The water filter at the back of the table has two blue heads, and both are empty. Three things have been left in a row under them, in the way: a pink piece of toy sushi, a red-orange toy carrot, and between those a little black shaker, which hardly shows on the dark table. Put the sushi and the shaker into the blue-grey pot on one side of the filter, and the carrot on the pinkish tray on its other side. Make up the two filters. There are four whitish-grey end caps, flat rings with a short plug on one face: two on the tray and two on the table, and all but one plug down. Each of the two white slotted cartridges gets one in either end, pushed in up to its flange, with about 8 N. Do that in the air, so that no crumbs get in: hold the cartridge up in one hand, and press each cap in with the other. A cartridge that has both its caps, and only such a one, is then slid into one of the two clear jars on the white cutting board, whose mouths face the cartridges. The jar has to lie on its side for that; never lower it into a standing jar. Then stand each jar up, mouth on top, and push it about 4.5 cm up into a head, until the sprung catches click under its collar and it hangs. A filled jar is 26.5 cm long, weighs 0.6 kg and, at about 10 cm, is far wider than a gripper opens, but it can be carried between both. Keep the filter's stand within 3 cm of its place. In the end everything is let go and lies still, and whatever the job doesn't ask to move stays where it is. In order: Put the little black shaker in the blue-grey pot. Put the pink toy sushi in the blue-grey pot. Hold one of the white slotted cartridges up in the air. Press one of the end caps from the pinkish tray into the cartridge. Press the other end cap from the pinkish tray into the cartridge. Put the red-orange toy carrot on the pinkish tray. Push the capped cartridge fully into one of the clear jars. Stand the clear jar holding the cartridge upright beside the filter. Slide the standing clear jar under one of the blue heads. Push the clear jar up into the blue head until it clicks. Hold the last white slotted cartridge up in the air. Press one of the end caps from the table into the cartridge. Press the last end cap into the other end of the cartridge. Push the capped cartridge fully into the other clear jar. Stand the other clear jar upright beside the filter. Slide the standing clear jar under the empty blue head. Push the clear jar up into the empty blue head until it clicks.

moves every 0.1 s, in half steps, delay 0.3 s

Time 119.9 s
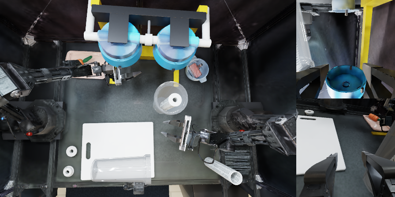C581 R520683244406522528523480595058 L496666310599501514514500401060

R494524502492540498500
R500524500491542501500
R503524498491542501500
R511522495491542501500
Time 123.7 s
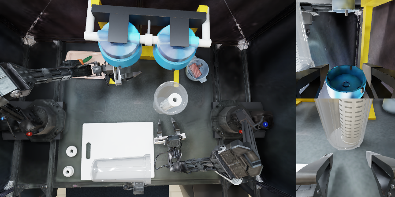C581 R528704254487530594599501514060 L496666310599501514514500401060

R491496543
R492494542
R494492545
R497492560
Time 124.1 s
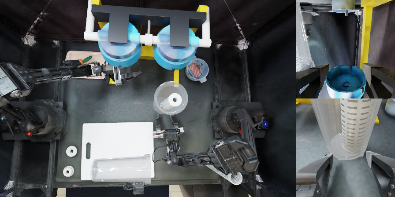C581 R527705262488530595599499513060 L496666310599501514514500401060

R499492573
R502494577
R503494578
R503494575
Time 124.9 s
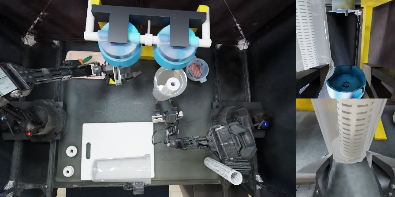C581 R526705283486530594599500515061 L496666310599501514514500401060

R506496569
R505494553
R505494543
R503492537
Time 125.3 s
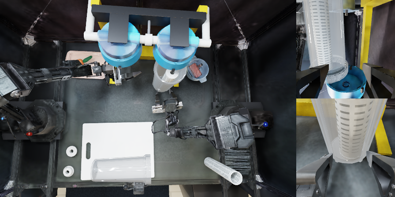C581 R526705294486530594599500515062 L496666310599500514514500401060

R502492535
R503494529
R505494525
R506494523
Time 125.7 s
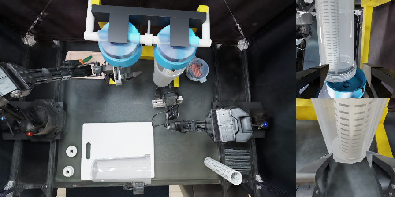C581 R526705300486530594599499515062 L496666310599501514514500401060

R505494525
R505494521
R505494521
R506494520
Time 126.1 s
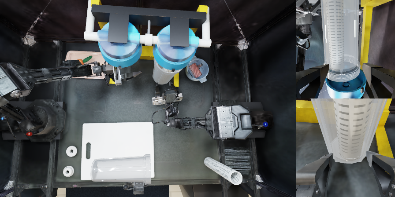C581 R526705303486530594599499515062 L496666310599500514514500401060

R506494515
R503494512
R505494511
R504494509
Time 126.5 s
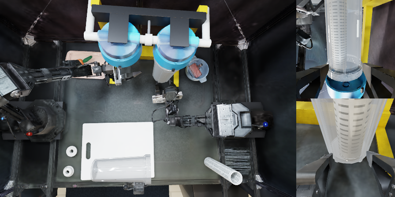C581 R526705305486530594599500515062 L496666310599500514514500401060

R506494508
R506494508
R505494507
R503496505
R502496503
hold
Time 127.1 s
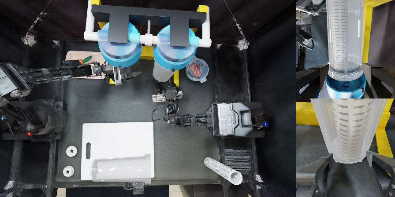C581 R526705306486531594599500514062 L496666310599500514514500401060

hold
hold
hold
R501500487
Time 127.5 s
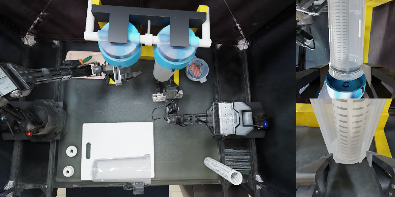C581 R527704306487531594599501513062 L496666310599500514514500401060

R501500477
R502496460
R503496447501494497500
R503482454504482492500
R503468469509472484500
R504456485511464480500
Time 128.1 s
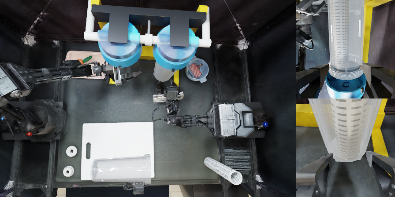C581 R529704303489531594599501512062 L496666310599500514514500401060

R506452491512460479500
R504456492514460478500
R504462495516462477500
R506466498517462476500
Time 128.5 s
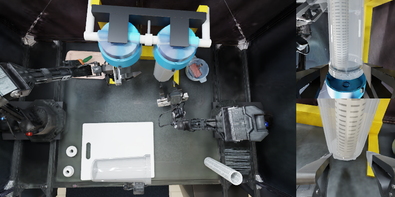C581 R531696300475527593596490528062 L496666310599500514514500401060

R510466500516464474500
R508470502517464476500
R508474502519464478500
R507476500520464476500
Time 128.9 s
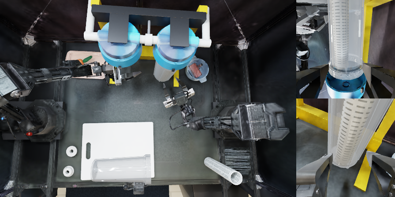C581 R533689301459522589585474546062 L496666310599500514514500401060

R508478502520464476500
R507482503521466478500
R505486504524466479500
R504486502524466479500
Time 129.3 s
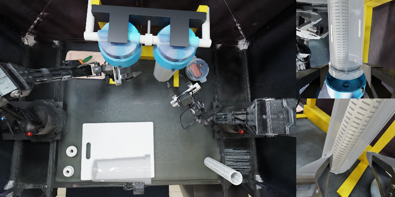C581 R536683302445518581570457557062 L496666310599500514514500401060

R505486504524466479500
R505488504525466480500
R505494504525466480500
R502496503528466481500
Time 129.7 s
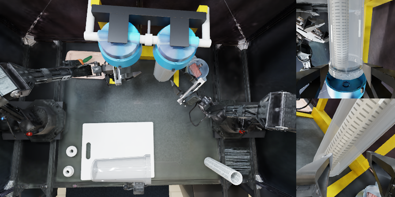C581 R538679304432513572553441561062 L496666310599500514514500401060

R502496503528466481500
R502500503528466484500
R502500503527468486500
R501504504527468486500 L505502504
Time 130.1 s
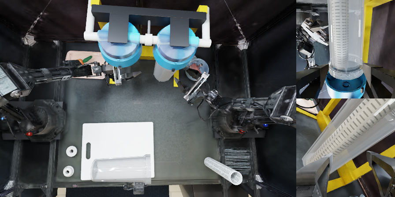C581 R540676307421509561535426557062 L496666310599500514514500401060

R499508506527468486500 L511504502
R497506509528468488500 L528514505
R495506511529468490500 L542526505
R495508511530468491500 L551534504
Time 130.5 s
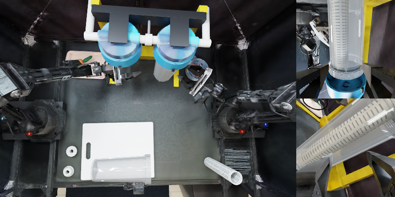C581 R542674309412505548520414546062 L497666311599500514514500401060

R496508512532470493500 L556536503
R497510514530470494500 L555534506
R496510512527472496500 L551530504
R497512509518480498500 L537520501
